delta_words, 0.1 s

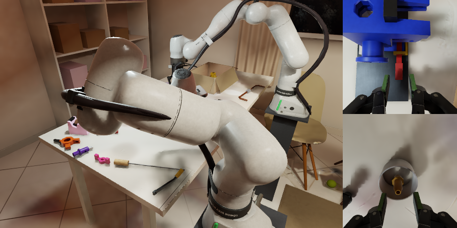R 41 555 1373, 2 100 0, 97 -2 23, 44. L 104 563 954, 18 88 43, 95 -5 -30, 31. Camera 642, 0 48 88, 100 1 0

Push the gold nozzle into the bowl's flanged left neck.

R left 3 down 18 away 1 tipleft 1 close 1 L right 0 open 1
